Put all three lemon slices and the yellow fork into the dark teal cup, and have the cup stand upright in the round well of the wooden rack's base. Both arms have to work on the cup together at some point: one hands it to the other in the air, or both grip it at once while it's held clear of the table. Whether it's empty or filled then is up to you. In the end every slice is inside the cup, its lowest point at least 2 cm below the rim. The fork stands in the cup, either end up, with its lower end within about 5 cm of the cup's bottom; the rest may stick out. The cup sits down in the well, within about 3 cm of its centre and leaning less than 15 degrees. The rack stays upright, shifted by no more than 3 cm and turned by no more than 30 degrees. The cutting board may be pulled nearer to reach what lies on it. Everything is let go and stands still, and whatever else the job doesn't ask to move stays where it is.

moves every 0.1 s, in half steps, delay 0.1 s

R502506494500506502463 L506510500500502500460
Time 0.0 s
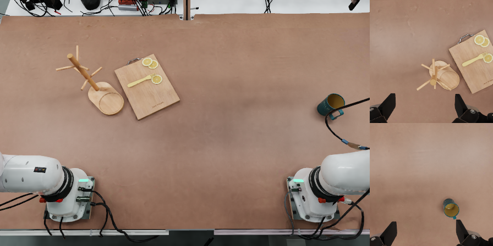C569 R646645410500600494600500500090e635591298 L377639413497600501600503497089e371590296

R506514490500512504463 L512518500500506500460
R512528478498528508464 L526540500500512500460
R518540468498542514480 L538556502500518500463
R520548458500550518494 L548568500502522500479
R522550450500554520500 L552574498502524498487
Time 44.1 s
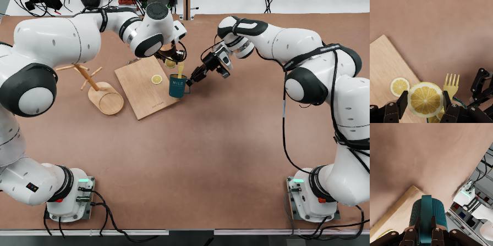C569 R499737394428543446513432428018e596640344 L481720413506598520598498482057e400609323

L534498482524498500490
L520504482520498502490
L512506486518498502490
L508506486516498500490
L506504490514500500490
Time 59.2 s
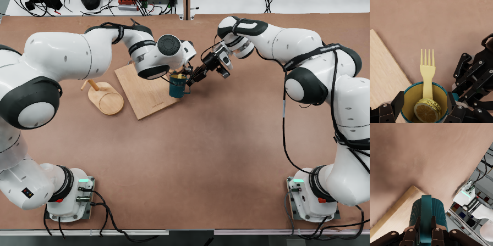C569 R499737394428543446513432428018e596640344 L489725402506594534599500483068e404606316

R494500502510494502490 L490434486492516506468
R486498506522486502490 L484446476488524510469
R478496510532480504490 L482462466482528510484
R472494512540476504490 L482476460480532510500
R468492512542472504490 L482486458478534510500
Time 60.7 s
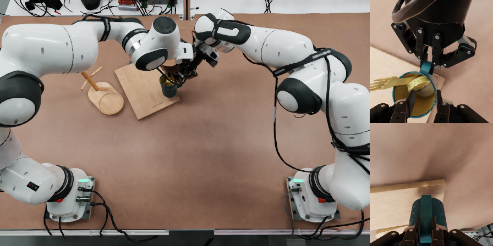C569 R487734399445572457550487414018e587638338 L483719391502600510575505434036e397603316

R488500512526484502490 L496506464482526504500
R498500508516490500490 L500520468482520502500
R504502506508494500490 L504532474484514500500
R506502506504496500490 L506540476486508498500
R506502504 L508542480488506496500
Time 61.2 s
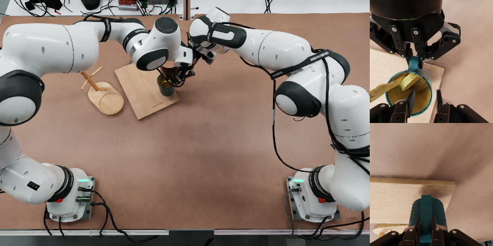C569 R484734400447576463556499417018e585637335 L481722388498600505566505425036e397604317

R504502502 L510534484490504496500
L510526488492504496500
L508520490494504496500
L508518492494504496500
L508518492494504496500
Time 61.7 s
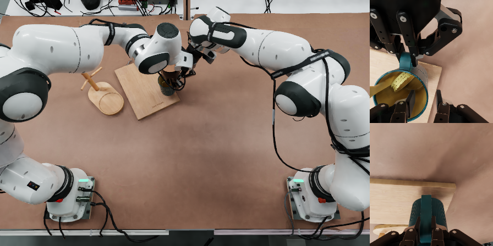C569 R485734401447576463557500418018e585637335 L481728386498600502566503425036e399606320

L506520492496504496500
L506518494496504496500
L504512494496504496500
L502506496
L502502496
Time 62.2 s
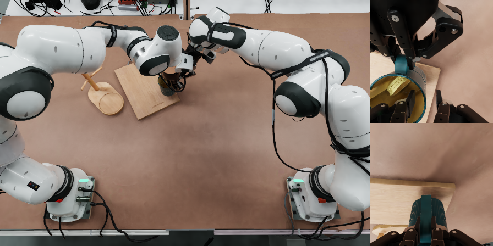C569 R485734400448577463557500418018e585637335 L482731386499600501566502425036e399607321

L502500496
L502500496
L502500494
L502500494
L502500492
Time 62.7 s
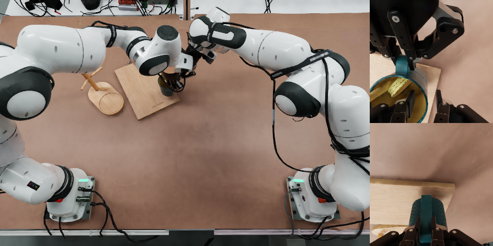C569 R485734400448577463558500418018e585637335 L482731386499600501564501424036e399607321

L502500494
L502498496
L502498496
hold
hold
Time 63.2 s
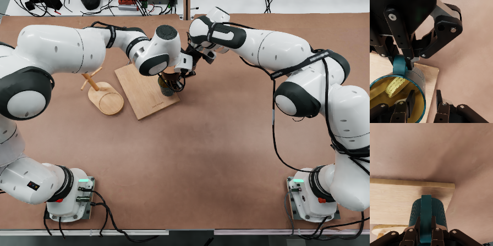C569 R485734400448577463558500418018e585637335 L482731386500600500564500424036e399607321

hold
hold
L498496502
L498496502
L498496500500500500464
L498496500500500500464
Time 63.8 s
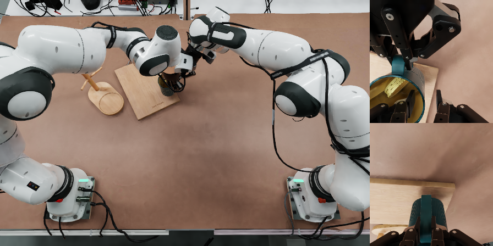C569 R485734400448577463558500418018e585637335 L482731385500600500564500424036e399607321

L500496500500500500464
L500496500500500500480
R498500504 L502496496500500500492
R496500502 L502496496500500500493
R496500502 L502496496500500500493
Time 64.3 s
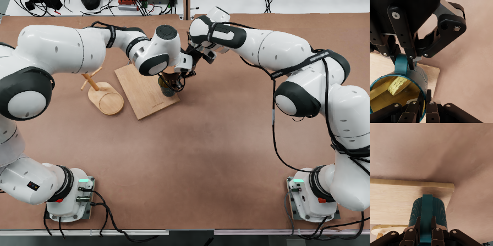C569 R485734400448577462558499418019e585637335 L482731386500600500565500424008e399607321

R498500502 L502496496
R496500502 L502496496
L502496496
L502498496
L502498496
L502498496
R498500502502500500532 L502498496
R498500502502500500532 L502498496
R498500504502500500532 L504498496
R500502502500500500522
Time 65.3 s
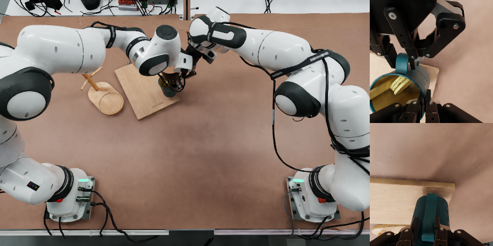C569 R485734400447577463558500418034e585637335 L482731385500600500564500424006e399607321

R502504498500500500510 L496502502
R504506496 L490504506
R504506496 L490506508
R504506496 L490504508
R504506496 L492504508
R504504496 L494504506
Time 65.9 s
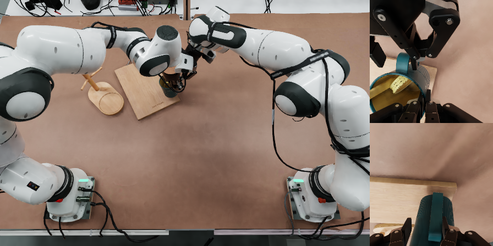C569 R485734401447577463557500418050e585637335 L482731385500600500564500424006e399607321

R504502496 L496502504
R504500498
R514484506
R524468514
R540442516
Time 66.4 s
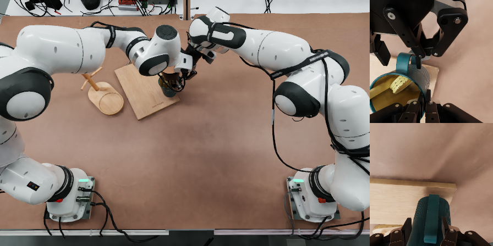C569 R485734401447577463557500418050e586637335 L482731385500600500565500424006e399607321

R554422512
R566408504
R556428496
R560432476 L496502500
R560436460498496494500 L490502498500498500494
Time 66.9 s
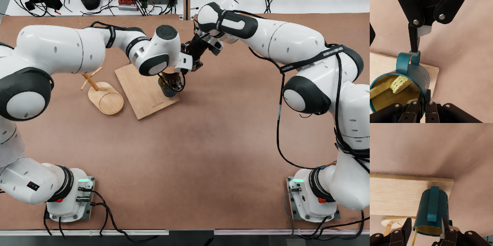C569 R491722405445576464556502417050e590630335 L482731386500600500565500424006e399607321

R566432448498496494500 L484502498500496502494
R562440452500496494500 L486500496
R566436450500496494500 L470498494502492502494
R570434446500496494500 L454496494502488502494
R568440448500496494500 L448494492504486502494
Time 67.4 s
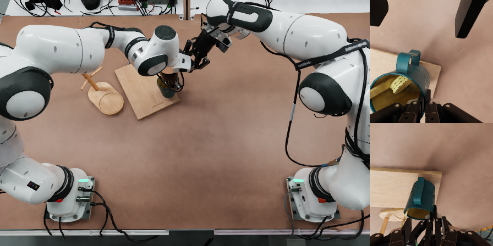C569 R498711400445575464556501417050e595619329 L479732385499600499567500426006e398607321

R556458460502496494500 L432492492504482500494
R542476470502496494500 L424490490506480500494
R532492480502494492500 L416490488506478500494
R526502488502494492500 L412490486506476500494
R522504492502496492500 L412490486506476500494
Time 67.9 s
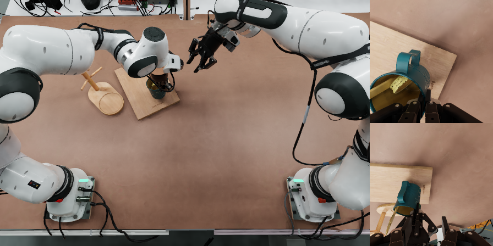C569 R503705395445575464556501417050e599612324 L467733384496600499576502435006e394603317

R520502492502496494500 L412490486506476500494
R516498494502496494500 L414490486506476500494
R512494494 L416490484506476500494
R506494494 L416490486508476500494
R502496496 L416490486508476500494
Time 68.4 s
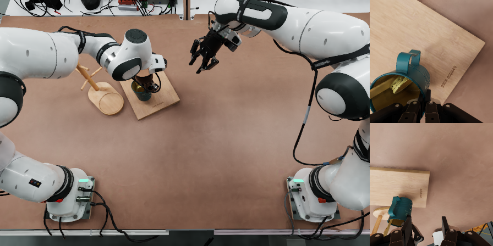C569 R506705395448577463558500418050e599611324 L450733383494600499585505448006e389598311

L416490486508476500494
L416490486506476500494
L418490486506476498494
L418490486508476498494
L418490488508476500494
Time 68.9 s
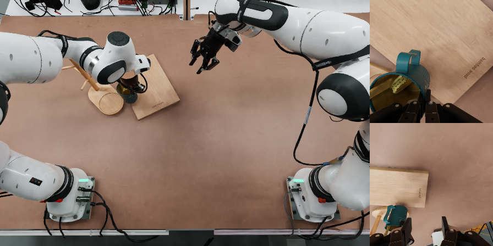C569 R506705394448577463558500419050e599611323 L434733381492600499593507463006e384594305

L418490486508476500494
L420490488508478500494
L424490488508478500494
L444490492508484500494
L456498494508490500494
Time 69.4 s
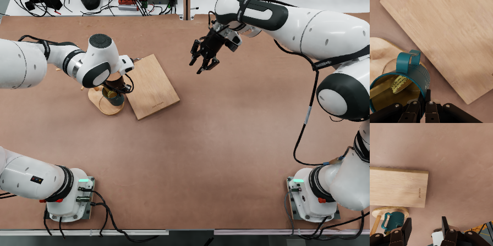C569 R506705394448577463558500419050e599611323 L418733378490600499597509478006e380592300

L466506496508494498494
L470510498506496498494
L474510500506498500494
L482510502506500500494
L490510504506502500494
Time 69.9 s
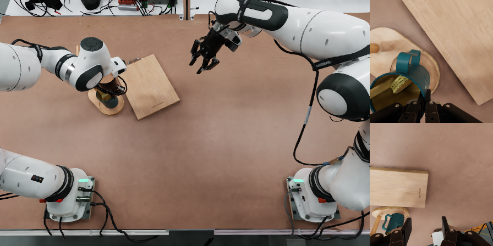C569 R506705394448577463558500418050e599611323 L412736377490600498598509484006e378591298

L492512506506504500494
L492514508506504500494
L494518510506504500494
L496522510506504502494
L498520512506504502494
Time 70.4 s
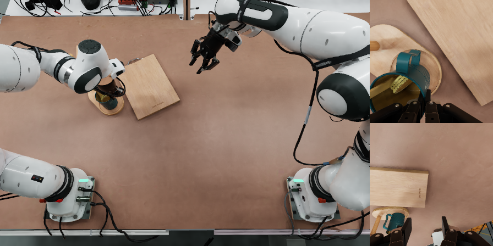C569 R506705394448577463558500418050e599611323 L411737376491600499598509485006e378591299

L500516512506506502494
L500512514506506502494
L500510514506506502494
L498510514506506502494
L498510514506506502494
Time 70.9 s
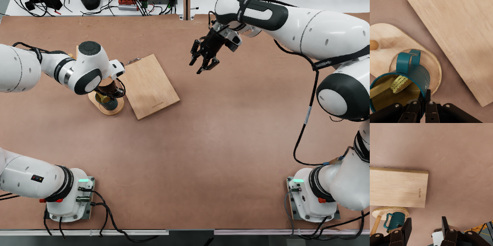C569 R506705394448577463558500418050e599611323 L410738376491600499599509485006e378592299

L498510512
L500508508
L500504504
hold
hold
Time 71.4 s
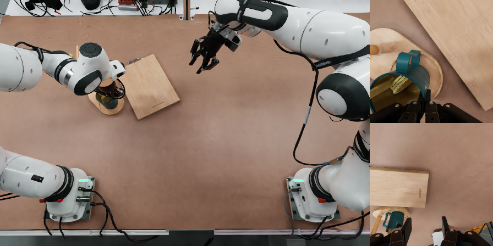C569 R506705394448577463558500418050e599611323 L410739377491600502598510483006e378592300

hold
hold
hold
L502502502500500500524
L502502502500500500524
L502502502500500500524
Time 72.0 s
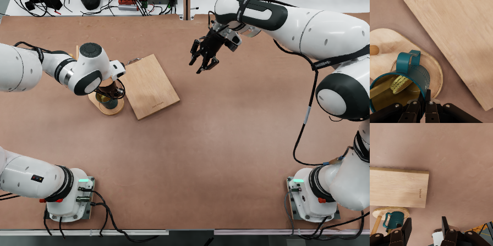C569 R506705394448577463558500418050e599611323 L410739377490600502598510483011e378592300

L502500500498500500514
hold
L504496500
L502494500
L502496498
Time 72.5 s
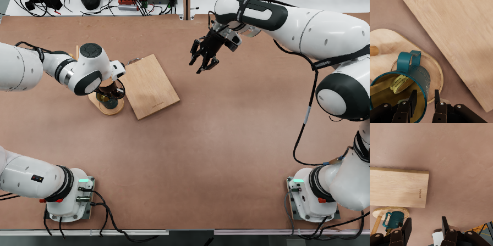C569 R506705394448577463558500418050e599611323 L410740378491600502598510483030e378592301

L502496498
L502498496
L500498496
L500498496
L500480496
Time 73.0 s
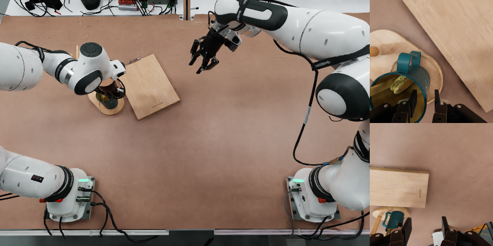C569 R506705394448577463558500418050e599611323 L410740378490600502598510483030e378592300

L502462498
L506424484
L512390470
L520368440
L526358416
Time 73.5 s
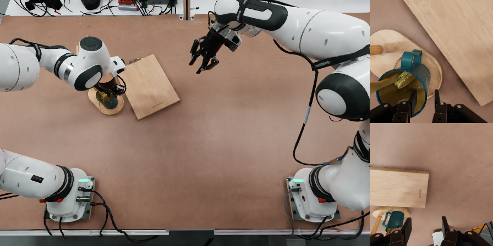C569 R506705394448577463558500418050e599611323 L412730376489599499598511483030e377591293

L524370406506500496500
L518388402506500496500
L504430426
L494464452
L490490472
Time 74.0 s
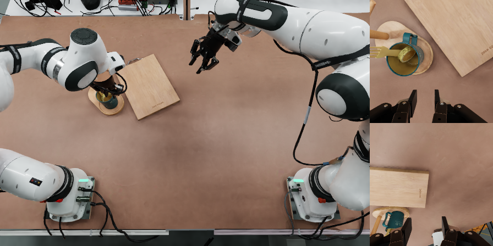C569 R506705394448577463558500418050e599611323 L417711365489599501598511482030e372589273

L490504482
L494506484
L494504486
L494500490
L496498496
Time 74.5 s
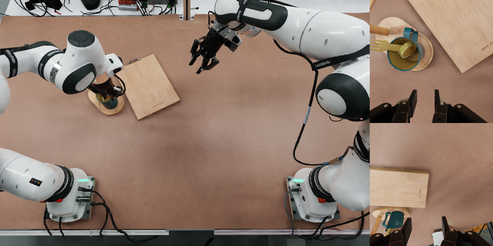C569 R506705394448577463558500418050e599611323 L416711362490599500598510483030e370589270

L496494500
L498494502
L498496502
hold
hold
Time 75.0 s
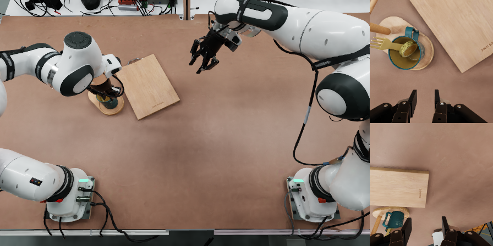C569 R506705394448577463558500418050e599611323 L416710362491600502598509484030e370589268

hold
hold
hold
hold
hold
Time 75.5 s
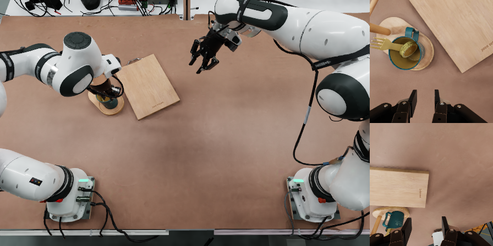C569 R506705394448577463558500418050e599611323 L416710362491600502598509484030e370589267

hold
hold
hold
hold
hold
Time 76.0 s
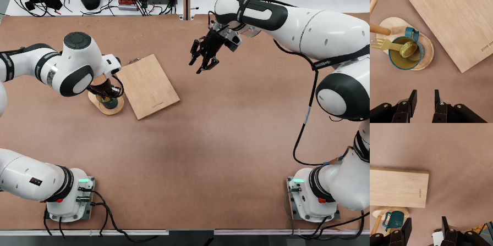C569 R506705394448577463558500418050e599611323 L416710362491600502598509484030e370589267

hold
hold
hold
hold
hold
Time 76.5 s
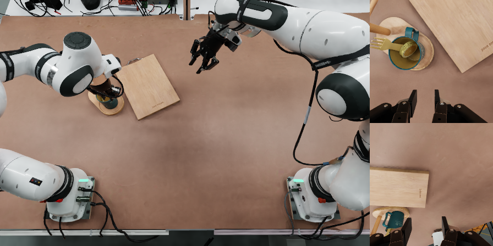C569 R506705394448577463558500418050e599611323 L416710362491600502598509484030e370589267

done
